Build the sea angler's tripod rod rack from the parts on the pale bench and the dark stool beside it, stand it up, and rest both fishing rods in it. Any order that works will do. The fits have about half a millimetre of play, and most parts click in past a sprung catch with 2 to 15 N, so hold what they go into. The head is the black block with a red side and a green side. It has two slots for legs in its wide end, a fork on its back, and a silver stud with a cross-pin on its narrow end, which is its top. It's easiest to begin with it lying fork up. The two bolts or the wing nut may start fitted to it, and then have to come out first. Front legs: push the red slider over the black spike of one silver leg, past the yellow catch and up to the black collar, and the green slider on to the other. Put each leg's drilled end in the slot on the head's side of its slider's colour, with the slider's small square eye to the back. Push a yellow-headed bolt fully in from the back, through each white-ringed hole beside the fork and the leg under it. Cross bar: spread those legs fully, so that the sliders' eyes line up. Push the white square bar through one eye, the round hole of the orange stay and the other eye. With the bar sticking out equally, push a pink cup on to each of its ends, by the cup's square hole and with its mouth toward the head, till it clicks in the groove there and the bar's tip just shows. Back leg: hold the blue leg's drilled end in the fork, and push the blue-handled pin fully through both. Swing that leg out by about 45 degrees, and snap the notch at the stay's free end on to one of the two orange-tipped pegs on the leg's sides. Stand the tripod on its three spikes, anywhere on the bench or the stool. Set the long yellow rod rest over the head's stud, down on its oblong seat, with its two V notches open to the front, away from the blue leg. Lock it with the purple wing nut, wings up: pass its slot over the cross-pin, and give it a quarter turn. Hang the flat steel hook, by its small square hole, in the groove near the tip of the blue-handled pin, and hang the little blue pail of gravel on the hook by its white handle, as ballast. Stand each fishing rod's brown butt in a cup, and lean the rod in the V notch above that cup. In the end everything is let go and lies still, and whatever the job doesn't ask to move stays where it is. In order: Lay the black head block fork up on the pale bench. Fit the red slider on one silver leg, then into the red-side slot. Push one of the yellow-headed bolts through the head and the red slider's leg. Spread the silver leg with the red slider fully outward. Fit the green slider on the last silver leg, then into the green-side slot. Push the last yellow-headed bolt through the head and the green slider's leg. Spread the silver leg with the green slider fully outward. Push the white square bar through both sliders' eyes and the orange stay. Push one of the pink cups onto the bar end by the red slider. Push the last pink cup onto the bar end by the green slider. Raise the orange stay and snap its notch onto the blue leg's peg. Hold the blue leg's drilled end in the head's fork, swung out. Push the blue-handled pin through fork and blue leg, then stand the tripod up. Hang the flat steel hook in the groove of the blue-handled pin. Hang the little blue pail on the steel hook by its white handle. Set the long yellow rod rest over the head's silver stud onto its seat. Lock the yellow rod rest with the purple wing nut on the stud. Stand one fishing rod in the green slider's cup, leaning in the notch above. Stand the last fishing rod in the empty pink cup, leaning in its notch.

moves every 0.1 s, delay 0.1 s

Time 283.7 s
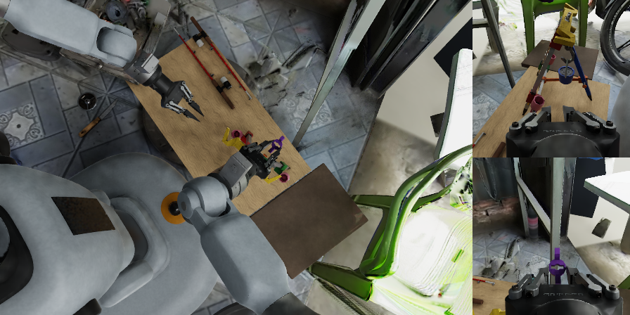C578 R526741310557561555571497430026e535667201 L478768336565562457445500417019e363658371

R477499493501498500490
R479498489
R474501489500498501490
R479500492501498500490
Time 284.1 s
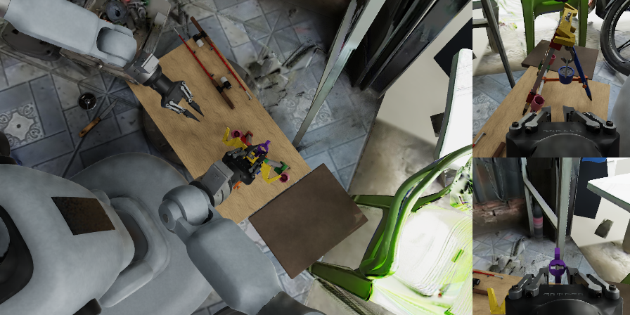C578 R518740307556560557572498431026e535669202 L478768336565562457445500417019e363658371

R483500493
R487502494
R491503497
R494506497
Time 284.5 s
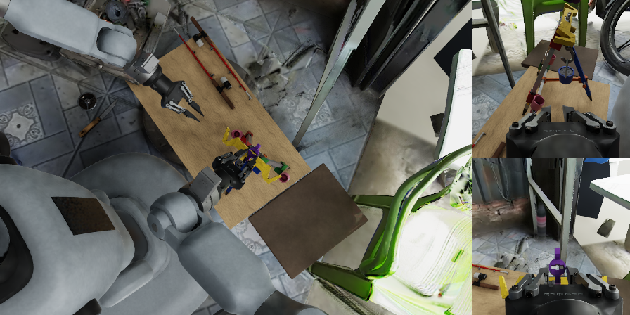C578 R514740305556560558573498431026e535671203 L478768336565562457445500417019e363658371

R494507497
R494508497
R494508498
R495507498500499500490
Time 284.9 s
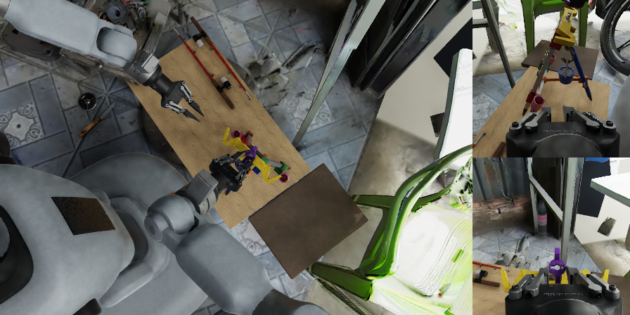C578 R512743304556560558573498432026e534672204 L478768336565562457445500417019e363658371

R498504498
R500503498e501496502
R500501499e501496502
hold
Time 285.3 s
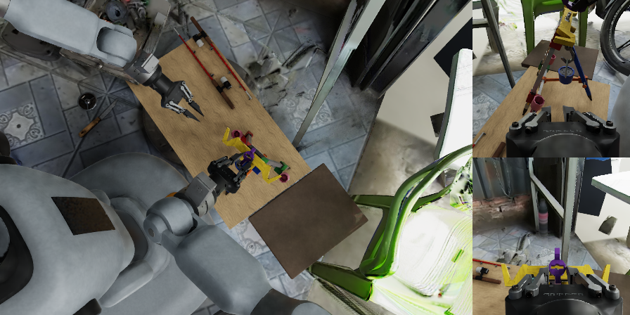C578 R511744303555560558573498432026e534672205 L478768336565562457445500417019e363658371

hold
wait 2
R500501501500501500490
R499503501501502500490
R499504501
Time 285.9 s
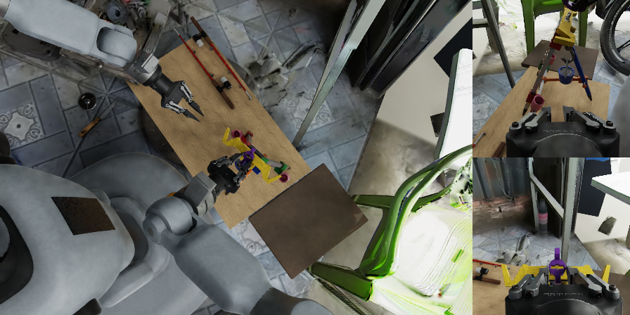C578 R511744304556559558573499431026e534672206 L478768336565562457445500417019e363658371

R500503500
R501504501
R502507502
R501506501
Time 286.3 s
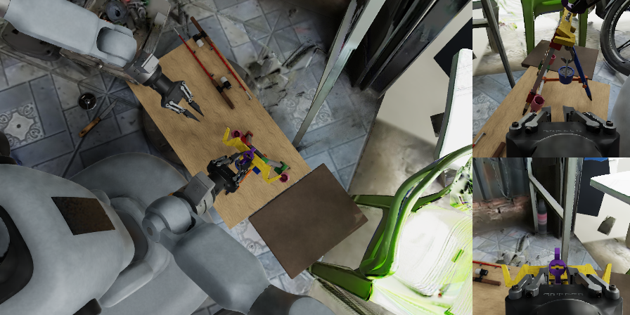C578 R511745304556559558572499431026e534673206 L478768336565562457445500417019e363658371

R502506500
R502507502
R502506501e500499506
R501506501e500499506
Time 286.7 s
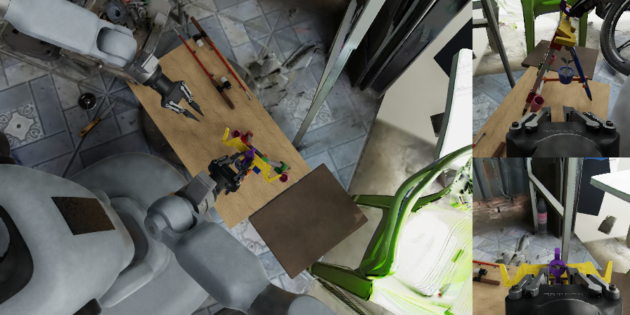C578 R511747305556559558572499431026e534674207 L478768336565562457445500417019e363658371

R502506502
R502505501
R502505501
R502507502
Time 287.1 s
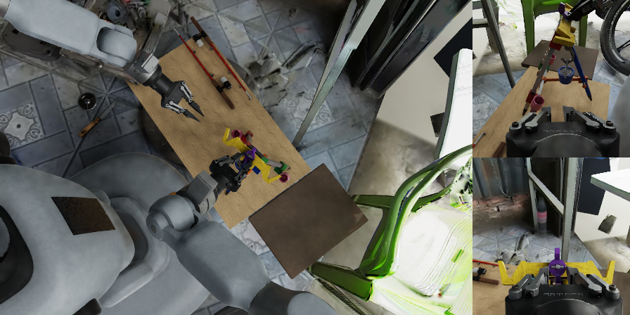C578 R512749305556559558572499431026e534674208 L478768336565562457445500417019e363658371

R502506501
R500503500
R500500500
hold
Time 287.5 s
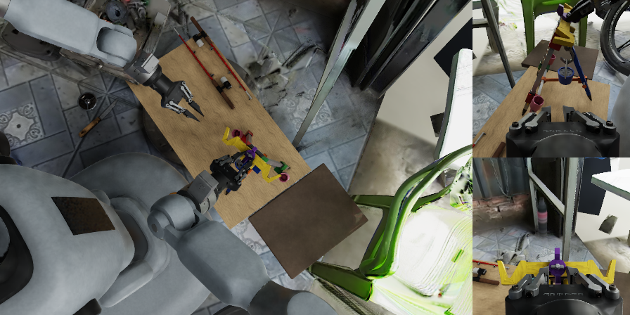C578 R512749306556559558572499431026e534674208 L478768336565562457445500417019e363658371

hold
hold
hold
R500500500498492498490
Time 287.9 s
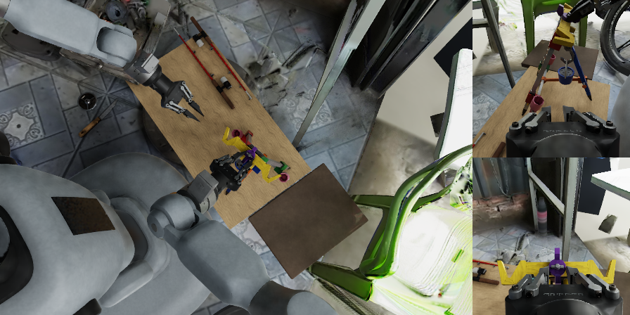C578 R512749306556559558572499431026e534673207 L478768336565562457445500417019e363658371

R500500500496485496490
R503500497495483495490
R503500497494483494490
R504500497494483494490
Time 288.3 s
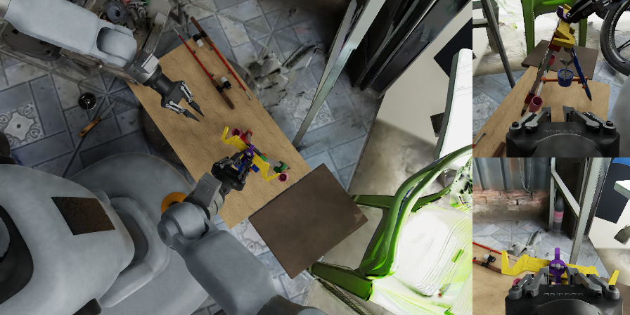C578 R511749307545560566587490451026e535666200 L478768336565562457445500417019e363658371

R503500497495483495490e499479473
R504500497495483495490e498481472
R504500497494483495490
R505500497494484494490
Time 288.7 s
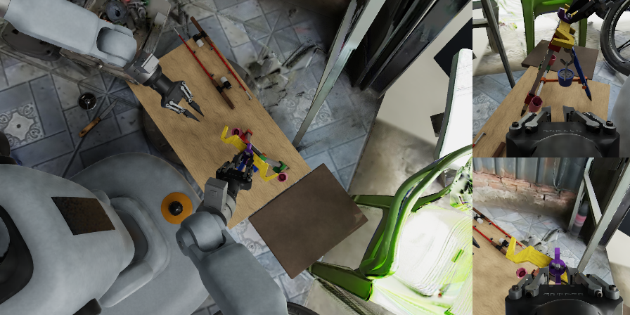C578 R511749307530563572595481477026e535657191 L478768336565562457445500417019e363658371

R506500497495484494490
R505500498495483495490
R506500497494483495490
R506500497494483494490e496484489
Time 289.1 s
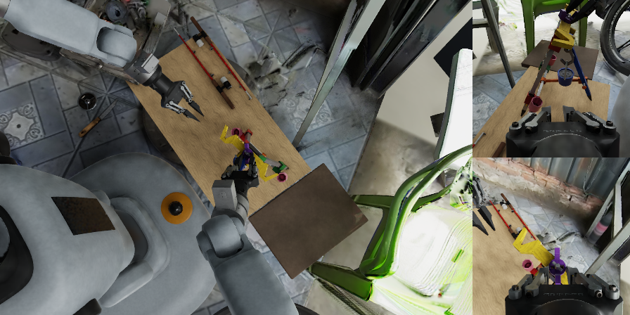C578 R510749306515566573596473504026e534648186 L478768336565562457445500417019e363658371

R506501498494484494490e497487491
R506501499495484495490
R505501499495483495490
R505501498494483494490
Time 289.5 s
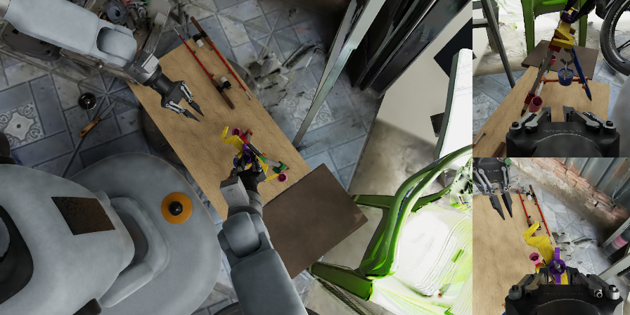C578 R511749306502571570589467531026e533642185 L478768336565562457445500417019e363658371

R505500499494483494490
R505500499495483494490
R504501499495483494490e499489509
R504501499494483495490e500490511
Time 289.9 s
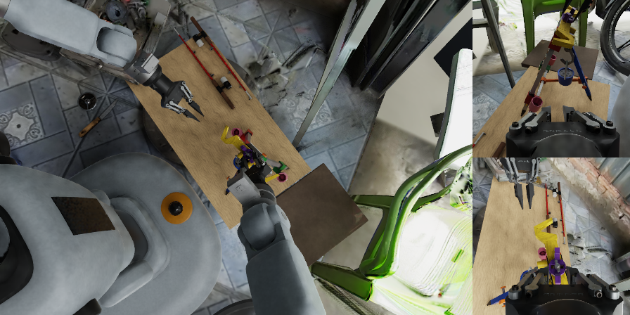C578 R511749306490577564575463555026e532635189 L478768336565562457445500417019e363658371

R503501500494483495490
R504501500497490497490
R503501500
R503501499
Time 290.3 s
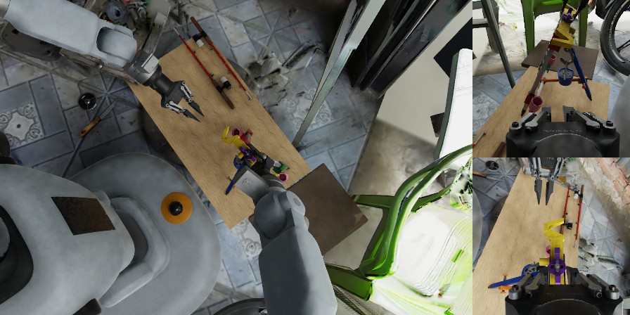C578 R511749306484580558564464568026e532632192 L478768336565562457445500417019e363658371

R502501499
R502501499
R502501499
R502501499
R502501499
R502501499
R502501499
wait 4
R501500499500500499514 L500509507499492503520
R501500499500500500514 L499518515498485506520
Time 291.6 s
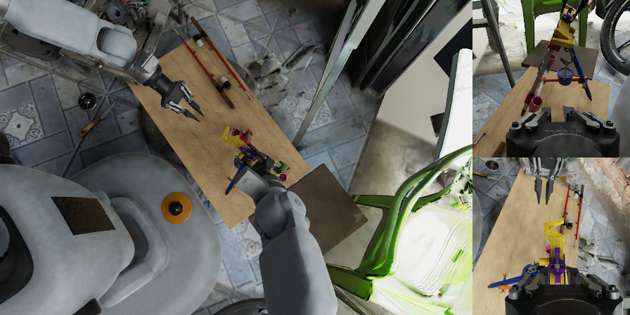C578 R512749306484580558564463568027e532632192 L479769338567563460449499414025e363658371

R500500500500500500512 L495523515498484506514
R497498502 L495524516498483506500
R498490495 L495524515497483506500
R500481489 L496523514497483506500
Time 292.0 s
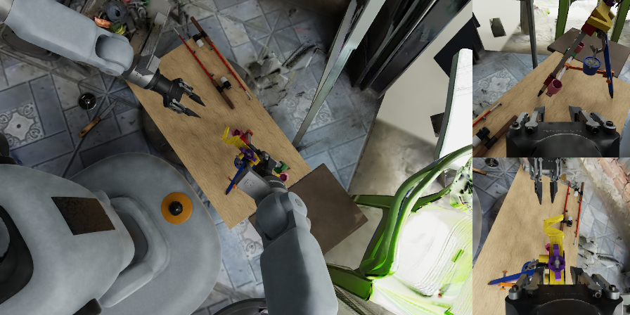C578 R513749304485580557564464568039e531632189 L478778346569568475473493404039e364660371

R506481480501503503500 L496522515498483505500
R512486475502505506500 L497520515498484505500
R508493482502504505500 L497513508498491503500e500509499
R511499483502505505500e494513471 L499510507499492502500e499509499
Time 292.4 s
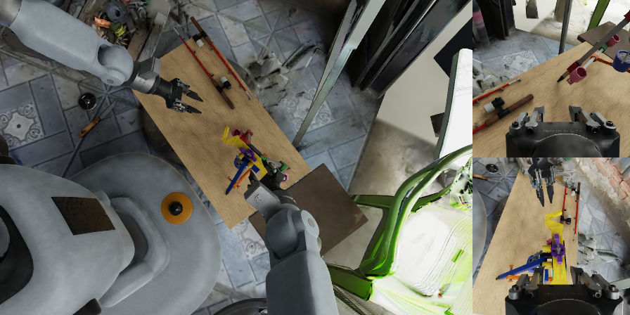C578 R517745296484579559569466564039e528632178 L477786351569571488494489401039e366663372

R514502478502506507500e492518465 L498512512499489503500
R518505474502508508500 L497513511498489503500
R518508475503507508500 L498511512498489503500
R518512475503507508500 L497510513499488503500
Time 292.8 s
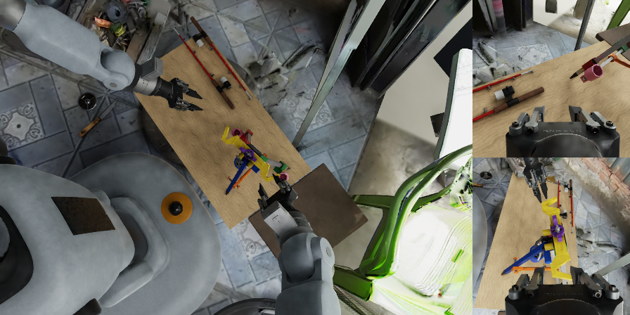C578 R524746286481575563577472557039e525637166 L476791357567574498511487402039e367666372

R518515474502508508500 L498509512499488503500
R517515475502507508500 L497508511498489503500
R517516475502507507500 L498505512498489503500
R518516475502507507500e492518482 L497505513499488503500
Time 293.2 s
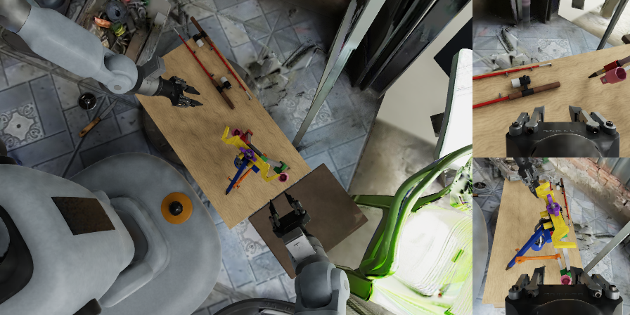C578 R532752276480572567585479548039e522642158 L475794363563577508529486405039e369667372

R516516475502507508500e493518485 L498504512498488503500
R519516477502508507500 L497504511497489502500
R518517478502507507500 L498503512498489502500e498507499
R516519477502506507500 L497504514499488503500e499507499
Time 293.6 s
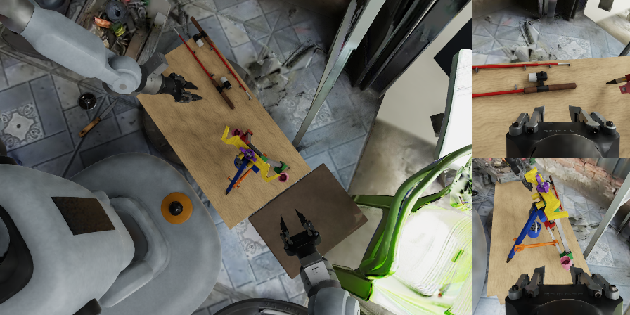C578 R539759266480567571592487538039e520648154 L473795368558580516545485412039e370669372

R516523476501506506500 L497503513498488502500
R515523477501506506500 L498503513498489502500
R515524478501506507500e502516502 L497504514498488502500
R515525479501506507500e504518504 L498503514498488502500
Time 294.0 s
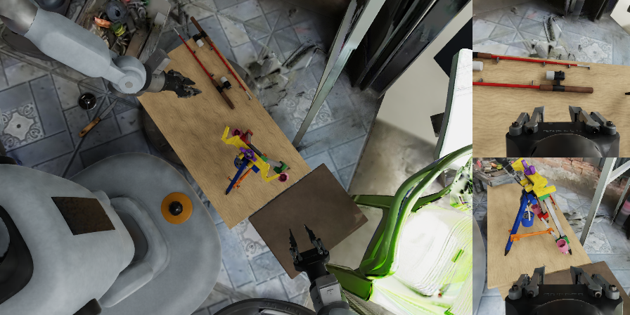C578 R545768256480564574595496530039e521652155 L472797374552582523561484422039e371671372

R515524480502506506500 L497503513499488502500
R508515489501503503500 L497504517499486502500
R502505497 L496505518498483503500
R498497505 L496505522498482503500
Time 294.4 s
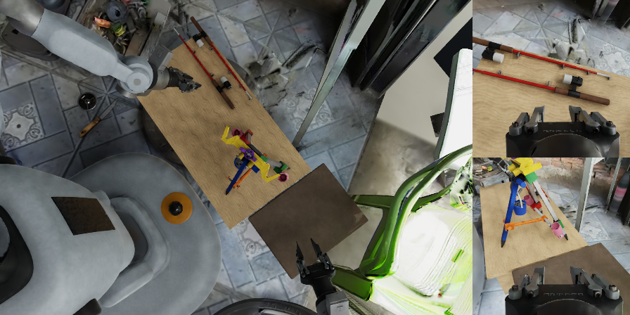C578 R550774250481563575597500524039e522656156 L470799380542585531577485438039e374673372

R498497505 L498504521498483502500
R498497505 L496505522498482502500e506512498
R498497505 L496505521498482502500e507513498
R498497505 L496505521497482502500
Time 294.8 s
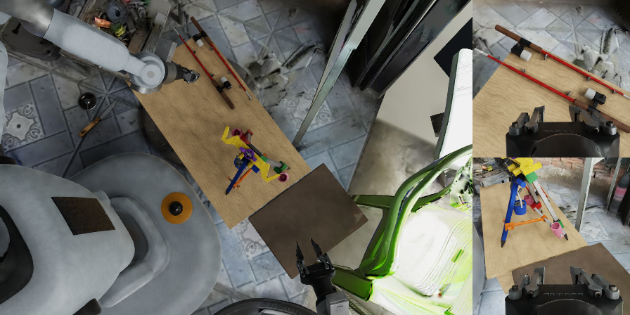C578 R550774250481563575597500525039e522656156 L468801389530588538591486461039e377676372

R498497505 L496504522497482502500
R499498504 L496503523496482501500
R499499503 L496504521495482500500
L496504521494483500500
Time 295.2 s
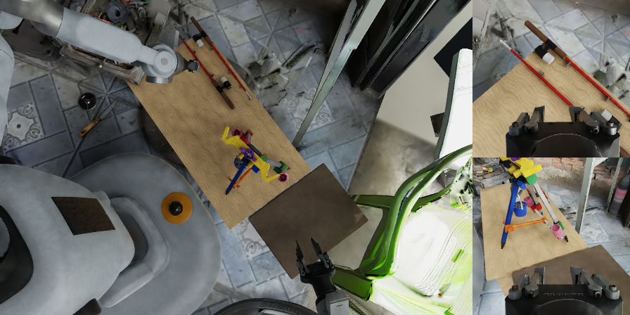C578 R549774251481562576597500525039e522656156 L466803397518591538598486487039e381679372

L496504520493483500500
Re498503496 L495504521492483500500e499513496
Re497504496 L495504520491484499500e498517495
L495505519490484499500
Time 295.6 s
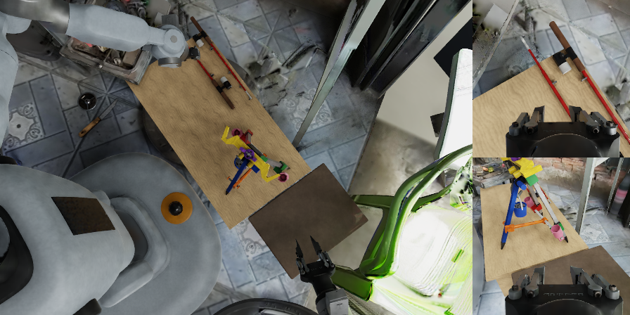C578 R549773252481562576597500525039e522657156 L465804403511595529598485512039e383682371

L495505520490484500500
L496504520490484500500
L494504521490484501500e508522492
L495503515495490501500e502523492
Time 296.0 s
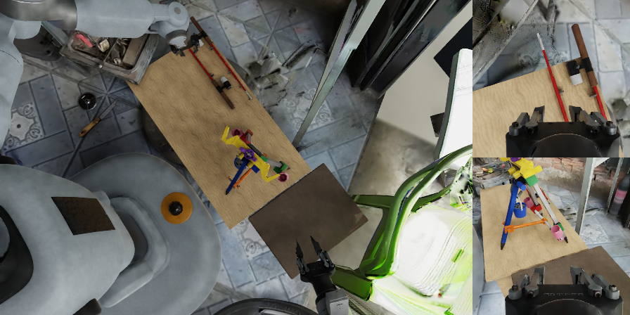C578 R549774251481562576597500525039e521657155 L463806410504599516593490534039e386687370

L497504510495491499500
L497504508493491500500
L497502512493490501500
L498500510497494501500e507516493
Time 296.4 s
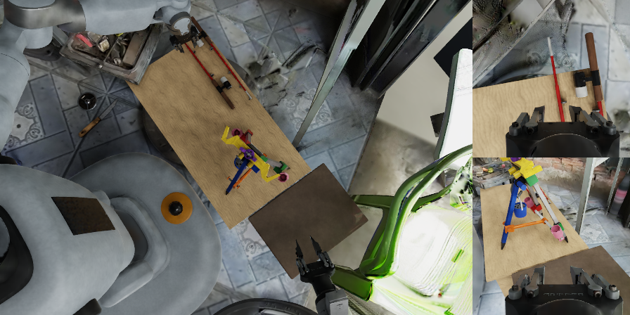C578 R549774251480562576597500525039e521657155 L462808413503600507588494547039e389693367

L499500509498495500500e505518491
L500503502494493499500
L497503507495493500500
L497501510496493501500
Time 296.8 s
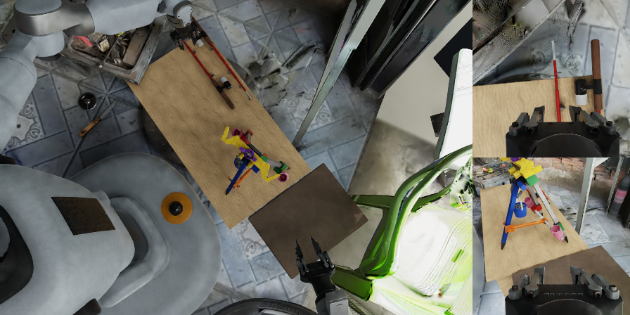C578 R549774251480562576597500525039e521657155 L461808416502600503585497553039e393698365

L498500508496494501500e517512492
L500499505497497500500e510511493
L501502499498497499500
L498502500
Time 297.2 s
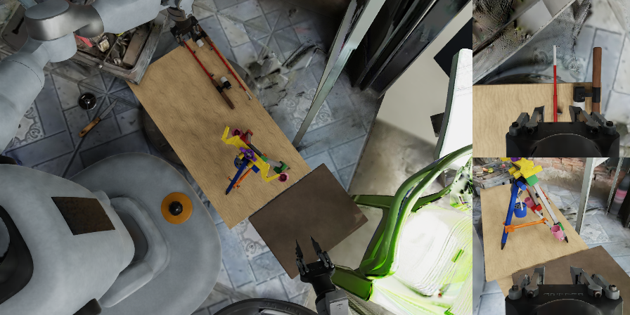C578 R549774251480562576597500525039e521657155 L461808418501600499582500558039e397700363

hold
hold
hold
hold
L500507500500501500486
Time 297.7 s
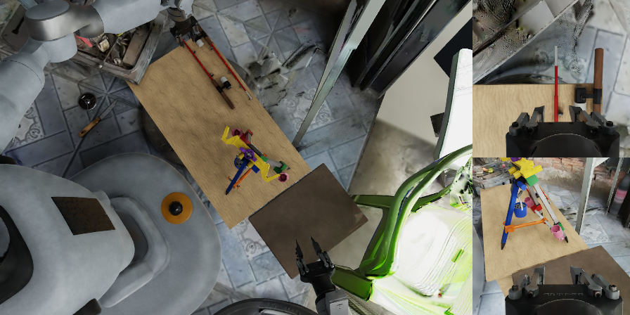C578 R549774251480562576597500525039e521657155 L461808418501600499581500558039e398700363

L501512499500501499486
L500513498499500500490
L498509499e506512492
L500506501e505512492
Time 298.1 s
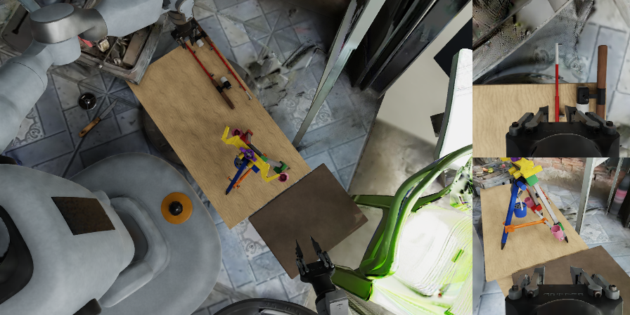C578 R549774251480562576597500525039e521657155 L461813418500600499582500557026e400702362

L503507498
L500508500
L499507501
L500507501
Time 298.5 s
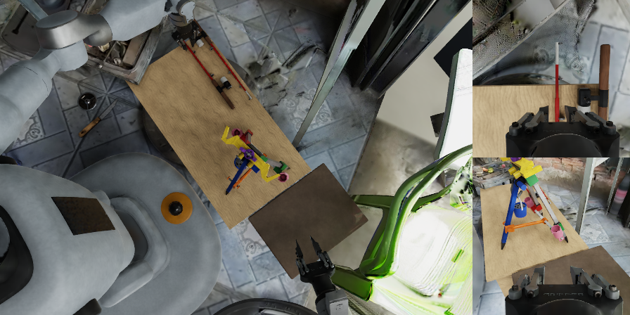C578 R549774251480562576597500525039e521657155 L461816417501600498582500558026e402705360

L501503501e502505496
Le499504497
L501501498
hold
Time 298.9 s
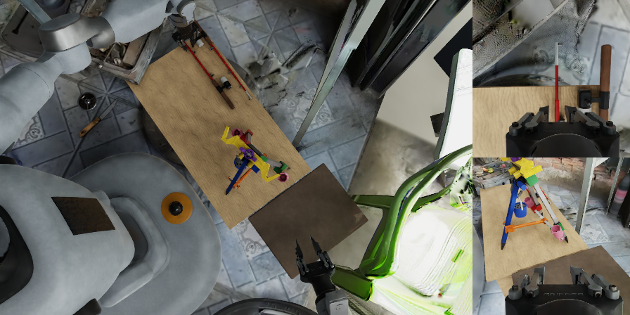C578 R549774251480562576597500525039e521657155 L461817417501600498582500558026e403706359

L500501500500500499474
L500501500500500499474
L499501500500500500484
L500500501500500500494
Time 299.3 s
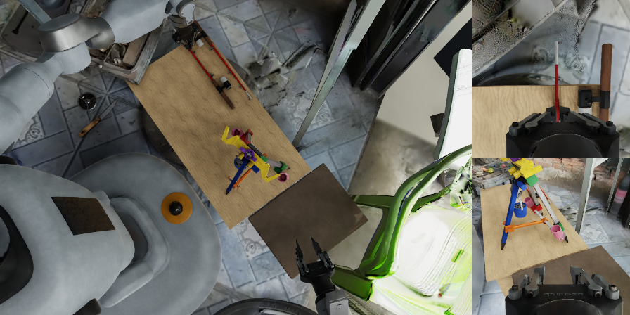C578 R549774251480562576597500525039e521657155 L461817417502600498582500558007e403706359

L500500501500500500494
L500500501500500500494
hold
hold
